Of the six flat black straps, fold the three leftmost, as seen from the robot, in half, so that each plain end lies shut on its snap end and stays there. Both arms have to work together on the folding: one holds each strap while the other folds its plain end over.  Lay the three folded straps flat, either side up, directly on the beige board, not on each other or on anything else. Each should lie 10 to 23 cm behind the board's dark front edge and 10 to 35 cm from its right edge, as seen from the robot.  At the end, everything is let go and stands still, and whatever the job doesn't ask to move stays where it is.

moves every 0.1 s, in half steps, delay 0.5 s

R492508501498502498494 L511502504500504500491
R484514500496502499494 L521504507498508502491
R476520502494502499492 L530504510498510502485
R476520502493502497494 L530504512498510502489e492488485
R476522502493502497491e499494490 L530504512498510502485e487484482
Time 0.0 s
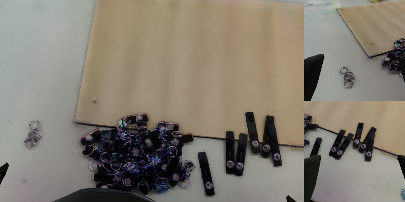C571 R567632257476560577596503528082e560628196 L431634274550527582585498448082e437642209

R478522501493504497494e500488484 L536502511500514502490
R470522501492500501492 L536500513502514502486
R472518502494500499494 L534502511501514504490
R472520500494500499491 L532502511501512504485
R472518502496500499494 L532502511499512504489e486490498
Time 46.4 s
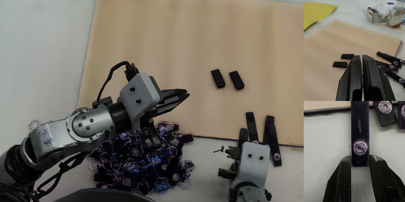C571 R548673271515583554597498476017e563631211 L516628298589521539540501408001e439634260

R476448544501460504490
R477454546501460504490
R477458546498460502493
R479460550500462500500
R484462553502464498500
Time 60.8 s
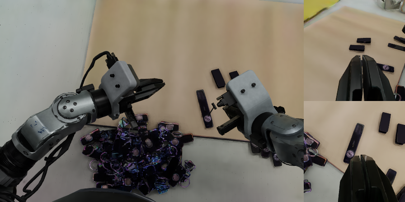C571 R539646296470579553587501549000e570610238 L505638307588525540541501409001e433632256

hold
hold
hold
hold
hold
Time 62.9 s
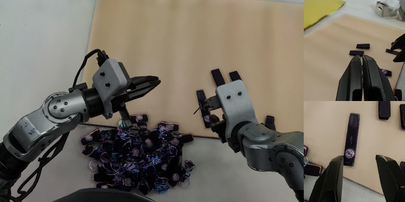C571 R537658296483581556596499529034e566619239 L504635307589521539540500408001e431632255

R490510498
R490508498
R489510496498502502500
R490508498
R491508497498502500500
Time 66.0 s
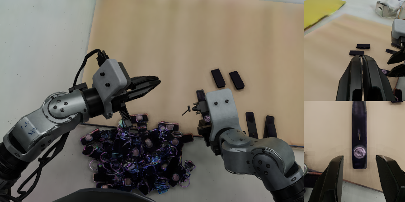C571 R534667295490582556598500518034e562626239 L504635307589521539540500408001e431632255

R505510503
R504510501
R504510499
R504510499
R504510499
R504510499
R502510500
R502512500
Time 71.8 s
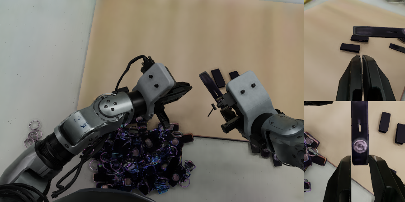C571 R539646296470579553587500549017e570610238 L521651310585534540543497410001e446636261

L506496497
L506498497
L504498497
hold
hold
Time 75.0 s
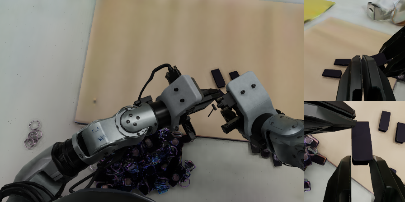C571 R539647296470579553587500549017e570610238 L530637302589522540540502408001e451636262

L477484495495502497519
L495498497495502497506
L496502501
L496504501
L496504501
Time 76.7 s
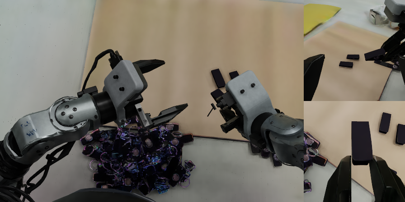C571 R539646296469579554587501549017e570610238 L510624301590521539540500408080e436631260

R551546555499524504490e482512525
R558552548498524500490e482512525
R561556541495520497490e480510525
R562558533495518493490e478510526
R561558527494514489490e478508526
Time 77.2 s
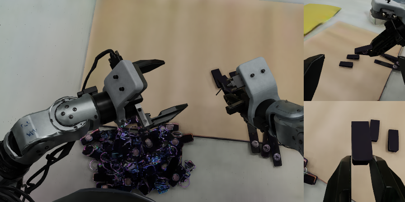C571 R542650305469576557592509538017e568612241 L510624301590521539540500408080e436631260

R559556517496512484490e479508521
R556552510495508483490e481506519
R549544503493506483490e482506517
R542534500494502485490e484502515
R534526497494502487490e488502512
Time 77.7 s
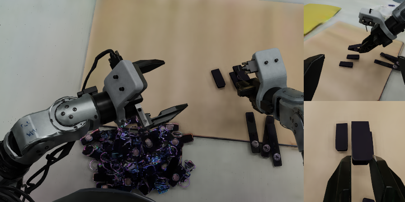C571 R552661315477577560597511523017e563615247 L510624301590521539540500408080e436631260

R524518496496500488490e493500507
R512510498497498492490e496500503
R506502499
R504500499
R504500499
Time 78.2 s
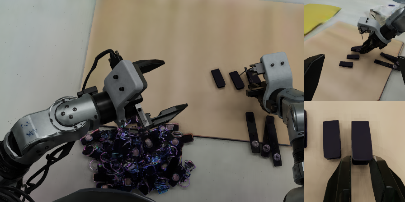C571 R562670317488580558599503517017e559616251 L510624301590521539540500408080e436631260

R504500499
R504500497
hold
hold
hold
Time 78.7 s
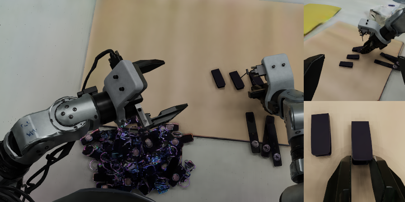C571 R563672316490581557599501517017e558617252 L510624301590521539540500408080e436631260

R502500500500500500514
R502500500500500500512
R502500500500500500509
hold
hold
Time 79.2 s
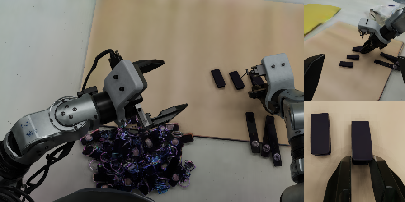C571 R564672316490582557598500518017e558616252 L510624301590521539540500408080e436631260

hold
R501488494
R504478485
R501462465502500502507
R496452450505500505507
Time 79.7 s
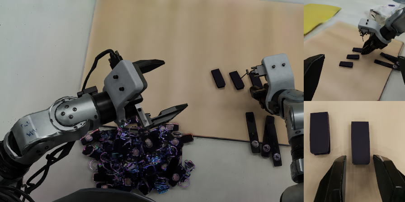C571 R564672316490582557598500518028e559616251 L510624301590521539540500408080e436631260

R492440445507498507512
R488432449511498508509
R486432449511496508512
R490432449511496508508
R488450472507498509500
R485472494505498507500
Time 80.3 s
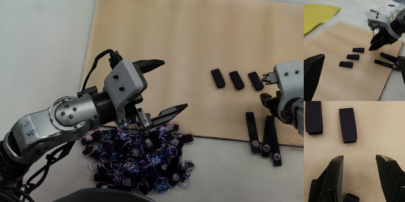C571 R568666309493581558599496516036e566614243 L510624301590521539540500408080e436631260

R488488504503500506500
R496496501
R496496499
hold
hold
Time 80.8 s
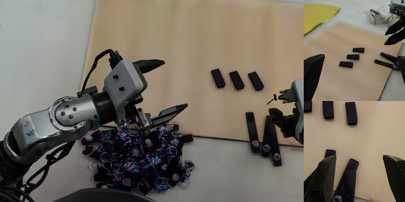C571 R569654299491578562598498518049e573607230 L510624301590521539540500408080e436631260

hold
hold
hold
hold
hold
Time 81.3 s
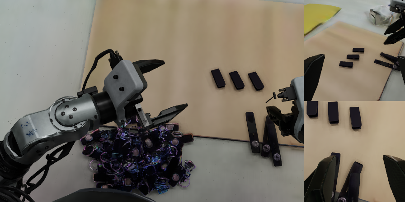C571 R568653299489577563598499518049e573607230 L510624301590521539540500408080e436631260

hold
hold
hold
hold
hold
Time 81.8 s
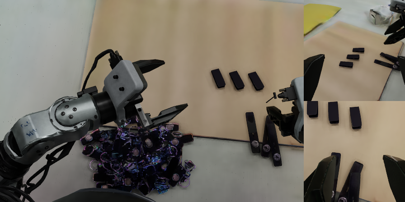C571 R568653299489577563598500517049e573607230 L510624301590521539540500408080e436631260

hold
hold
hold
hold
hold
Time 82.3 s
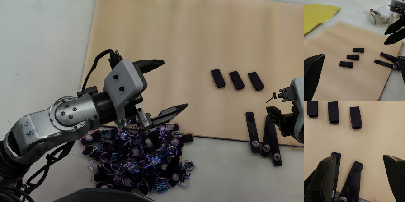C571 R568653299489577562598500517049e573607230 L510624301590521539540500408080e436631260

done
